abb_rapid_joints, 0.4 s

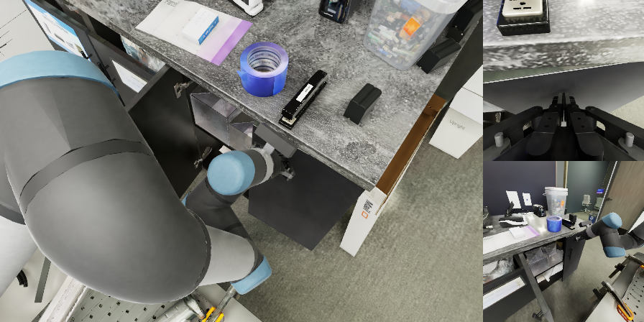R joints -200 -40 113 -203 -80 -12, 690 -62 -80, 64 -5 -77, -8 -100 0, 1. Camera 319 -217 713, 35 26 -90, 60 -80 0
MoveAbsJ [-199.8,-39.6,113.0,-202.6,-80.3,-11.8], vmax, fine, tool0;
g_MoveTo 1.1;

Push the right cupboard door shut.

MoveAbsJ [-199.3,-38.8,112.1,-203.2,-80.0,-11.6], vmax, fine, tool0;
g_MoveTo 0.2;
